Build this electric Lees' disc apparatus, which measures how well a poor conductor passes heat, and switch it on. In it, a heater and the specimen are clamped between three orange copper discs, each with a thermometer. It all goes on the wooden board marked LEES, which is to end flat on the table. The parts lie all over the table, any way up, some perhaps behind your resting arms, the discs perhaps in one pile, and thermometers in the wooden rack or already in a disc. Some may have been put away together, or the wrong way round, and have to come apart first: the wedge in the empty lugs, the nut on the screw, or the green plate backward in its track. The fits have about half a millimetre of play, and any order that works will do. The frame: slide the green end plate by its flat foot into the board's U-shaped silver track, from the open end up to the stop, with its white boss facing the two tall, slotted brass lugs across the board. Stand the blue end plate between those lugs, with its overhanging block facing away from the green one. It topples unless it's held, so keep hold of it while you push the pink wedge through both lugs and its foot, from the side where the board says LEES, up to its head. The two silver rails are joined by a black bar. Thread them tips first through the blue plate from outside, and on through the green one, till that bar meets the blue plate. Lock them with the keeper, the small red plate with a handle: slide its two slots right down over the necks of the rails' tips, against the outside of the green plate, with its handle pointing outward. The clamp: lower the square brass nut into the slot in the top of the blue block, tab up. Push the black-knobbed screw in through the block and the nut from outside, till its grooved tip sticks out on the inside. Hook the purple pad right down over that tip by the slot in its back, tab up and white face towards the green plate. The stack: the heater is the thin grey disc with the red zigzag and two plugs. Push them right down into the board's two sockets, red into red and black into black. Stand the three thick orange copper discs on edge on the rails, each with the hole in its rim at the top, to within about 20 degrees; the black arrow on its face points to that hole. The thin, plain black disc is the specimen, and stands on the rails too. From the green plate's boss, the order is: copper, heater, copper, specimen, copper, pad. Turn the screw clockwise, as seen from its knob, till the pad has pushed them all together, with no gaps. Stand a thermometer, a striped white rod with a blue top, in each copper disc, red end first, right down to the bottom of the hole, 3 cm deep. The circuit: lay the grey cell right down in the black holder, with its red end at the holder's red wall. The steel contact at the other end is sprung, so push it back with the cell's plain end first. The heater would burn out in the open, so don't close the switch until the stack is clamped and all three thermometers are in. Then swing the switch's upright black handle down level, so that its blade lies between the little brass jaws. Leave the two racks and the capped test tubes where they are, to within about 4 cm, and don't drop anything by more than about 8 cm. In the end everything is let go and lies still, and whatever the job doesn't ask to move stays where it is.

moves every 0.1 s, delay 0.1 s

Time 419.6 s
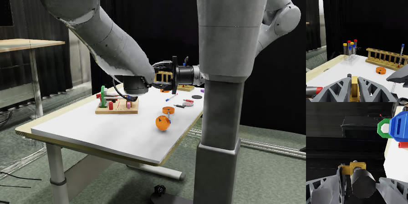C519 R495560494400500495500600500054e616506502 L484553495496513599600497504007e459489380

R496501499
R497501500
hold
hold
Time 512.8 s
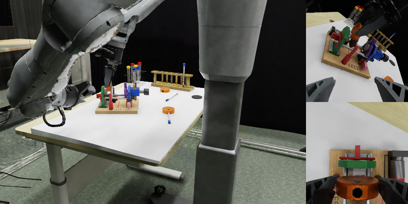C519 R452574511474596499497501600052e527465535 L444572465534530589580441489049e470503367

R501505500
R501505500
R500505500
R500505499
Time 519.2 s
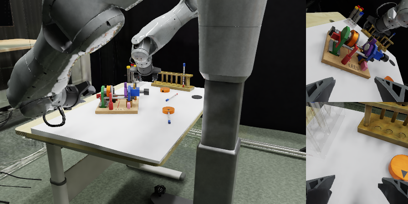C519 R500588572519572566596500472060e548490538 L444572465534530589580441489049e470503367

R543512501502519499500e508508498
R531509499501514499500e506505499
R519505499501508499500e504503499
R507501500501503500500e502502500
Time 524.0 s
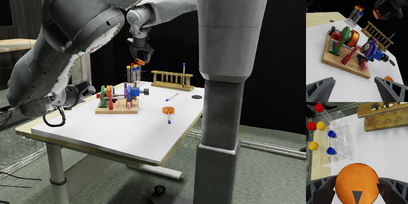C519 R479556569493585552579537451052e560483544 L444572465534530589580441489049e470503367

R489486498499501506490e502500500
R498497500
hold
R499499500
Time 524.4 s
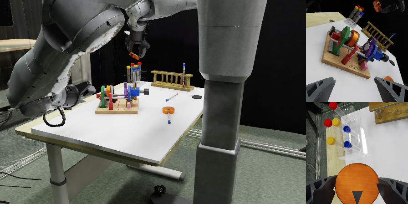C519 R476553568490585551577540450052e561483544 L444572465534530589580441489049e470503367

R498498501
R498498501
R498498501
R498498501
R498498501
R499498500
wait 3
R496501496500499501490e499502499
R488504484497497502490e496507497
R477509465494495505490e492515493
R468513446490493507490e490523489
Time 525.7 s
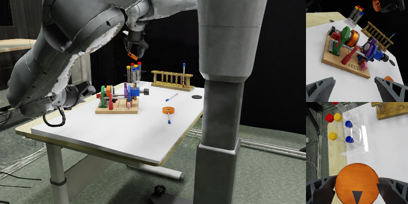C519 R471553563484586549576542451052e559487542 L444572465534530589580441489049e470503367

R463515430486491509490e489531484
R461514419483491512490e491537479
R462511412480493514490e493542473
R467507410477496515490e497546466
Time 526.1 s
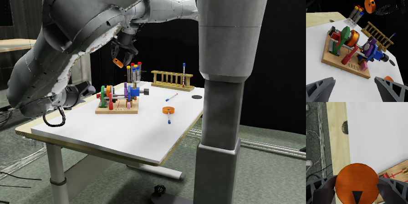C519 R455558533465590527575544450052e556500534 L444572465534530589580441489049e470503367

R472501414475499515490e502548459
R479496425473503515490e507548453
R485493440472508515490e513545448
R493495457473513513490e519540444
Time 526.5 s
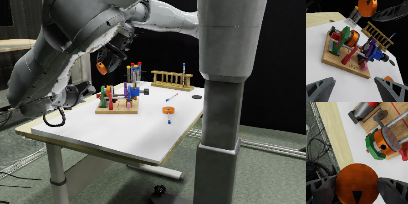C519 R445555504445584497563539433052e558517517 L444572465534530589580441489049e470503367

R501498475475517511490e523534441
R510503492476520509490e527528440
R519511506478522506490e529520441
R527518516481523503490e528514444
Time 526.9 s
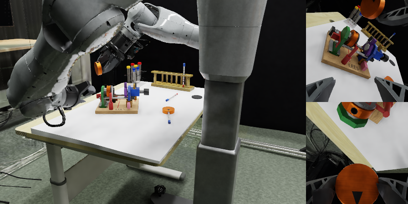C519 R447556500432573489537520409052e567528495 L444572465534530589580441489049e470503367

R533522520484522501490e527508448
R535524521488520500490e524503455
R534523518491517499490e520500463
R528518512493512499490e515498472
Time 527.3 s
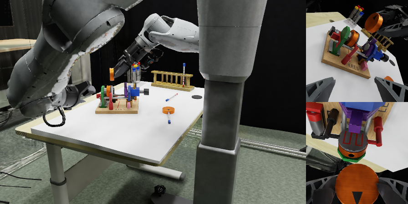C519 R460565510430571497509504400052e575531478 L444572465534530589580441489049e470503367

R518510506496507499490e509498483
R507503501498503500490e504499493
R501500498
R500499498
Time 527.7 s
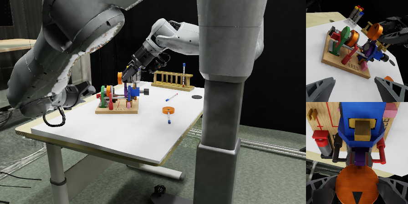C519 R465567512430572499502500400052e578531472 L444572465534530589580441489049e470503367

R499499498
R499498497
R499498497
R499499497
R499499497
R499499497
R499499497
R499499497
R499499497
R499499498
R499499498
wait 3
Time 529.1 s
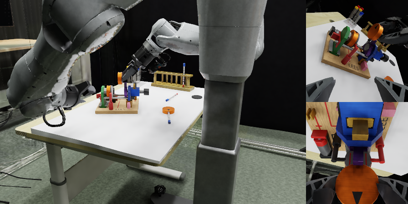C519 R464567511430571498502500400052e578531472 L444572465534530589580441489049e470503367

hold
R500501500
R500502500500499501490
R501503500
R502506501
R501506501e496500493
R501506501e495500491
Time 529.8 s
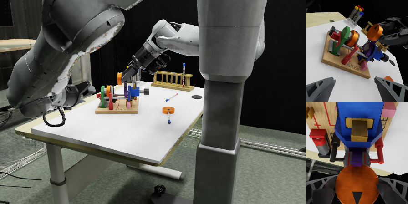C519 R465569511429571498504501400052e578531471 L444572465534530589580441489049e470503367

R500503500
R501503501
R501504501
R501506501
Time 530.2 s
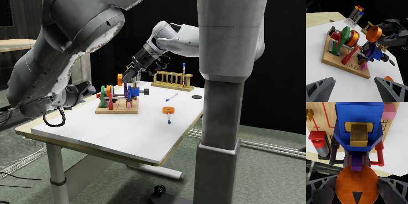C519 R464570511429571498504500400052e577531469 L444572465534530589580441489049e470503367

R501506501
R501504501
R501504501e496500494
R501505501e496500493
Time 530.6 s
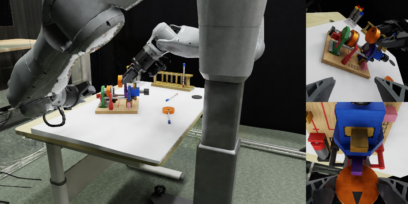C519 R465571511429571498504501400052e577531469 L444572465534530589580441489049e470503367

R501505500
R501505501
R501505501
R502505501
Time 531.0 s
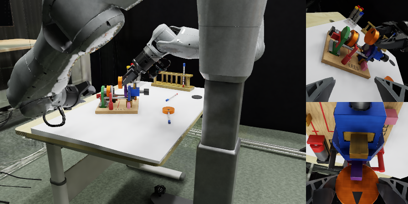C519 R465572511429571498504500400052e576531467 L444572465534530589580441489049e470503367

R502505501
R502506501
R501506500
R501505500
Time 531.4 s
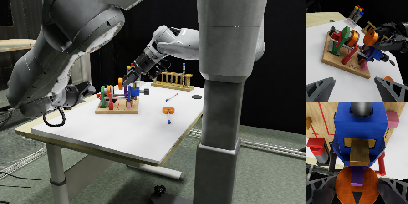C519 R465574511429571498504500400052e576531467 L444572465534530589580441489049e470503367

R501505500
R502505501
R502506501
R502506501
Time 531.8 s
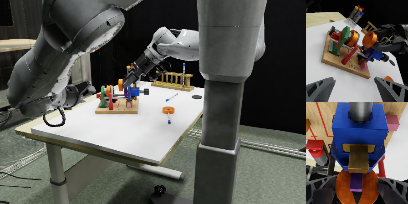C519 R465575511429571498504500400052e576530467 L444572465534530589580441489049e470503367

R501505500
R501505500
R501506501
R501506501
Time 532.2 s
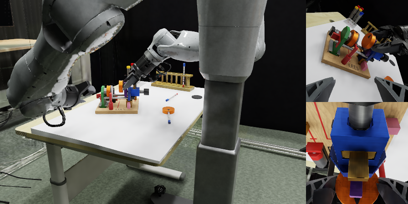C519 R465577511429571498504500400052e576530467 L444572465534530589580441489049e470503367

R501506501
R501504500
R501504501
R501504501
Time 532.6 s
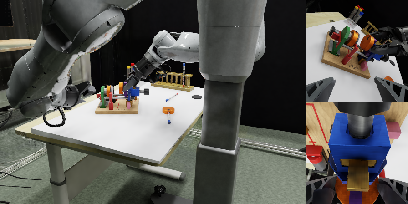C519 R465578511429571498504500400052e576530466 L444572465534530589580441489049e470503367

R501505501
R500505501
R500505501
R500505501
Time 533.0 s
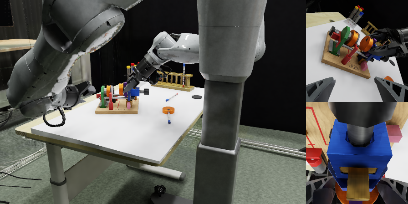C519 R465580511429571498504500400052e576530466 L444572465534530589580441489049e470503367

R500504501
R500504501
R500504501
R501504501
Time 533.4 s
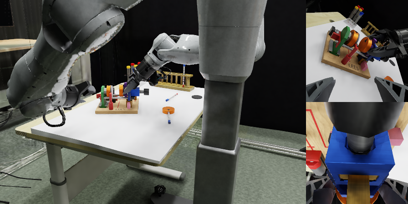C519 R465581511429571498504500400052e576530466 L444572465534530589580441489049e470503367

R501504501
R500503501
R500502500
hold
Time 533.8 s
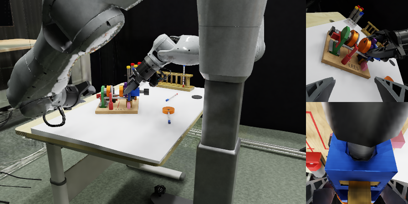C519 R465581511429571498503500400052e576530466 L444572465534530589580441489049e470503367

hold
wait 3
R501501500500500500515
R500500500500500500515
R503497500500500500513
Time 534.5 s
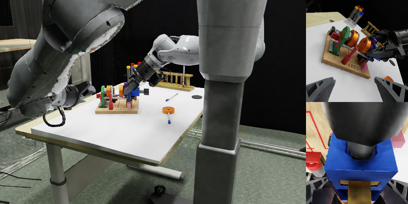C519 R465581511429570498504500400064e576530466 L444572465534530589580441489049e470503367

R506494501
R510492501
R513491502
R516488502
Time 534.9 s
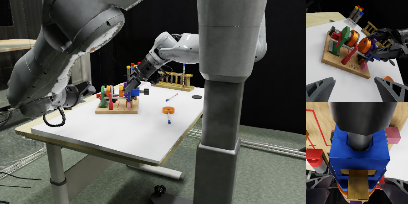C519 R468578511429570498504500400065e579530466 L444572465534530589580441489049e470503367

R518485502
R513468501
R506451501
R500464502
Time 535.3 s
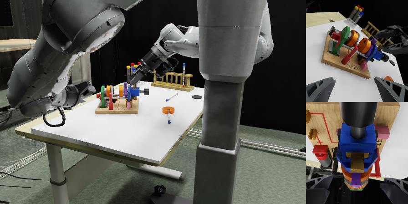C519 R472564511429571498503500400065e582529466 L444572465534530589580441489049e470503367

R499487501
hold
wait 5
R499500502501500500500e500500502
R496501505504499500500e499501505
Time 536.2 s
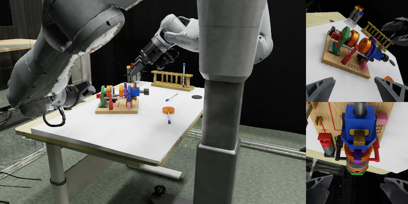C519 R472563511429571498503501400065e583530468 L444572465534530589580441489049e470503367

R492501510509498500500e499501509
R487502515513497500500e498502514
R483501518517495501500e498502519
R479498522521494502500e498501523
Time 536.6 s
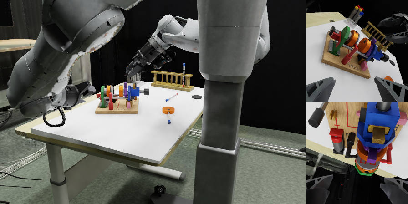C519 R468563517429570508507519402065e582530473 L444572465534530589580441489049e470503367

R475495524525493503500e497501527
R471491524528491504500e496500530
R468487521530489505500e495498534
R465483519532488507500e495496537
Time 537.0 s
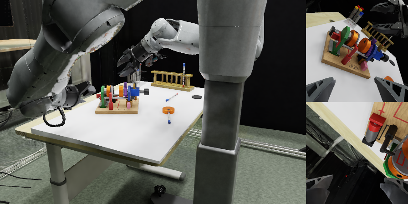C519 R457559528422558525515556419065e581529485 L444572465534530589580441489049e470503367

R464480514533486508500e495494539
R466478507533484509500e494491540
R468477500533482510500e495488541
R473481492532479510500e495485542
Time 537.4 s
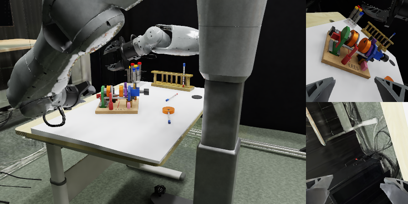C519 R443549531410532529518589458065e580526500 L444572465534530589580441489049e470503367

R480486486531477510500e496482542
R489492482529476509500e496479541
R500500480526474507500e497476540
R511508482523473505500e499473538
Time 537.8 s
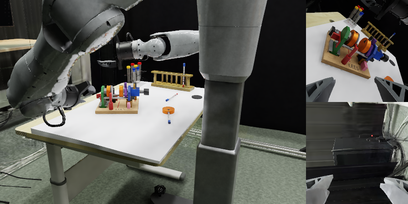C519 R438544521400509498508599508065e579517518 L444572465534530589580441489049e470503367

R522516487520473503500e500470536
R533521494516473500500e501469533
R543523503512475497500e503467531
R551522514509478494500e504466528
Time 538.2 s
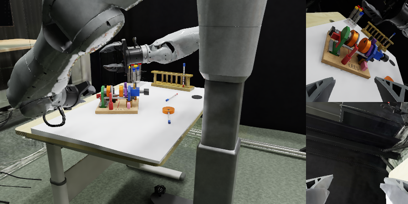C519 R450550517407510466500596528065e579506529 L444572465534530589580441489049e470503367

R557521521507480492500e506466524
R560516529505483491500e506467520
R561511535502487489500e507467517
R560504539500491488500e509468515
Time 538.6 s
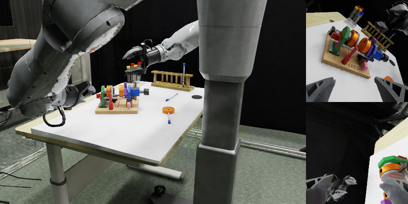C519 R475556526421523443503594533065e582493538 L444572465534530589580441489049e470503367

R557498540499494488500e509470512
R553494539498496489500e509473509
R547491537498499489500e508476507
R540489534498501490500e509479505
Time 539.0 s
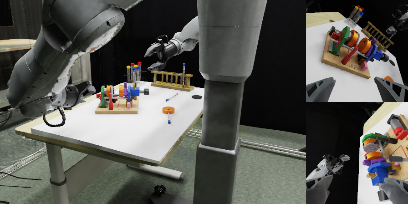C519 R497555540430533437516594530065e585482542 L444572465534530589580441489049e470503367

R534488529498501493500e507482503
R527489524498502494500e505486502
R519492518499502495500e505490501
R511494511e503494501
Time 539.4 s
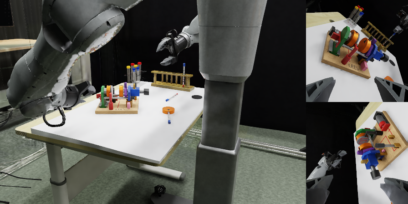C519 R508550549432537437525593527065e588477543 L444572465534530589580441489049e470503367

R504497505e501498500
R501499502
hold
hold
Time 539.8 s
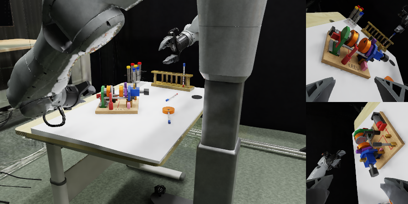C519 R509550550432538437526593527065e588475543 L444572465534530589580441489049e470503366

hold
L511503504500499505500
L523507509499499510500
L535508511499500509500
L537508513500500508500
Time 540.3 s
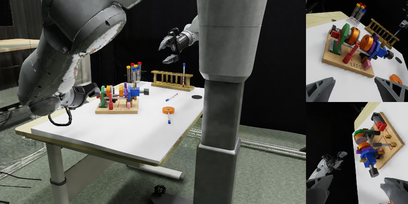C519 R509550550432537437526593527065e588475543 L452575469528535589587451492049e472503362

L534508511500501507500
L535508511499501506500
L534509511499500506500
L536508511499500505500
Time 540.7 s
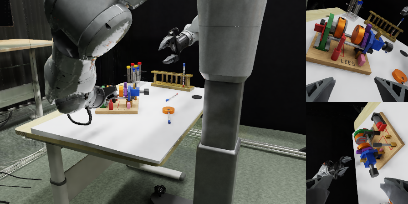C519 R509550550432537437526593527065e588475543 L463578473524539589591460493049e474504358

L535509511499500505500
L536509512500500505500
L536509512500500505500
L537508513499500505500
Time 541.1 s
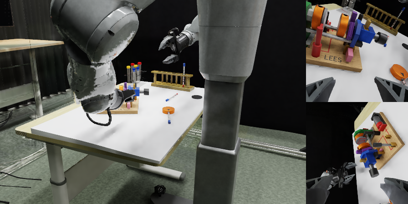C519 R509550550432537437526593527065e588475543 L475582477520542589594467494049e477506358

L536508513499500505500
L537508513500501504500
L537509512499501505500
L536510513499500505500
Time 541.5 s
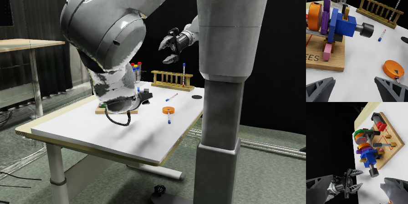C519 R509550550432537437526593527065e588475543 L488586483515545588597476495049e480510360

L536509513500500505500
L536509512499500506500
L535509512499500506500
L534507511499500505500
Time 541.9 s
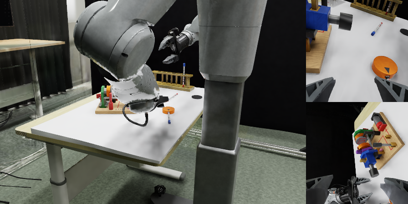C519 R509550550432537437526593527065e588475543 L502590489510547588599486497049e484515364

L520505505
L516504504500500502500
L514505506500500504500
L519505506499500504500
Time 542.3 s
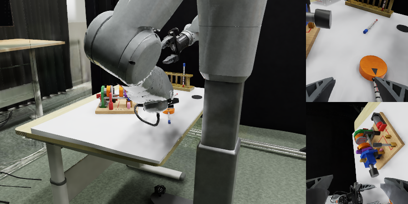C519 R509550550432537437526593527065e588475543 L508591491507547588599490497049e486518367

L515505504499500503500
L510503502
L507503501499500502500
L506503501499500503500
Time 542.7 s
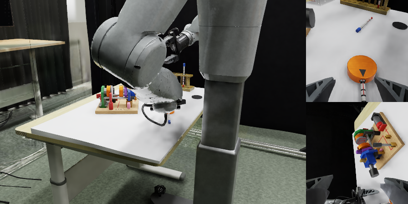C519 R509550550432537437526593527065e588475543 L511592492505549587600494497049e488520369

L509502502499500503500
L509502503499500503500
L509502503500500503500
L508502502
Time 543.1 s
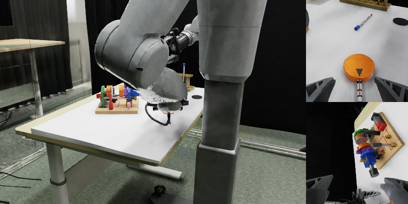C519 R509550550432537437526593527065e588475543 L514593493503549587600499498049e489521371

L504503500
L502501500
hold
hold
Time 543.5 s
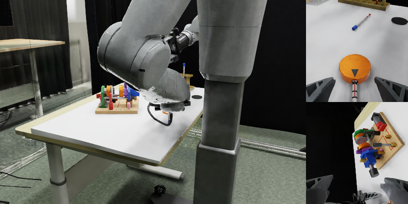C519 R509550550432537437526593527065e588475543 L515593493503550587600499498049e490522372

L501504507499500501518
L501508514499501501518
L501509516500501501511
L498509513
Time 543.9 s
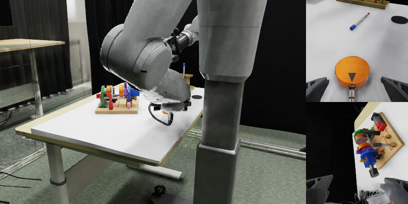C519 R509550550432537437526593527065e588475543 L516596498503550586600500497067e492523376

L498507511
L498505509
L499504507
L499504506
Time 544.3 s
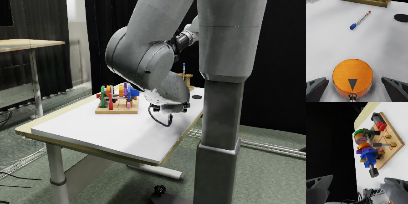C519 R509550550432537437526593527065e588475543 L516598501503550586600500497067e493524379

L499503506
L499502505
L499501503
hold
